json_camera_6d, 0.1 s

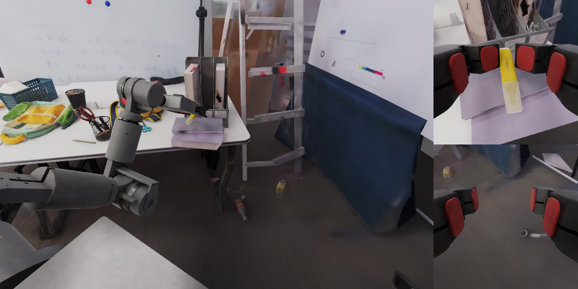R 680 478 680, 40 15 90, 85 30 -43, 106. L -107 -156 999, 32 0 95, 92 22 -31, 3. Base. Head 31 35. Camera 569, 0 -82 -57
{"right": {"position": [0.680, 0.478, 0.680], "rotation": [0.336, -0.942, 0.011, 0.853, 0.300, -0.428], "gripper": 0.106}, "left": {"position": [-0.107, -0.156, 0.999], "rotation": [0.212, -0.975, -0.071, 0.924, 0.223, -0.309], "gripper": 0.003}, "base": [0.000, 0.000, 0.000], "head": [0.542, 0.618]}

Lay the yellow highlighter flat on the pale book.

{"right": {"position": [0.680, 0.478, 0.680], "rotation": [0.335, -0.942, 0.010, 0.853, 0.299, -0.427], "gripper": 0.106}, "left": {"position": [-0.082, -0.157, 1.005], "rotation": [0.196, -0.977, -0.086, 0.932, 0.212, -0.294], "gripper": 0.000}, "base": [0.000, 0.000, -0.005], "head": [0.540, 0.618]}
